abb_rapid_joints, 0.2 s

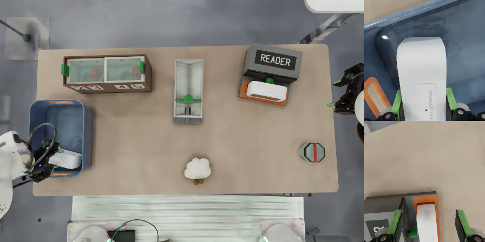R joints 11 6 -17 -106 2 111 102, 583 -471 187, 0 0 -100, -95 31 0, 62. L joints -34 -29 42 -150 23 126 -83, 392 462 79, 0 0 -100, 96 -26 0, 47. Camera 457 -1 845, 8 1 -100, -2 -100 -1
T_ROB_R: MoveAbsJ [10.7,5.7,-17.2,-106.1,2.2,111.3,101.6], vmax, fine, tool0;
T_ROB_R: g_MoveTo 61.7;
T_ROB_L: MoveAbsJ [-33.8,-28.6,41.9,-150.1,23.0,125.9,-83.0], vmax, fine, tool0;
T_ROB_L: g_MoveTo 47.3;

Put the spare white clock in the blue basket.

T_ROB_R: g_MoveTo 62.4;
T_ROB_L: MoveAbsJ [-34.0,-27.7,42.5,-150.6,23.0,127.3,-82.9], vmax, fine, tool0;
T_ROB_L: g_MoveTo 7.9;
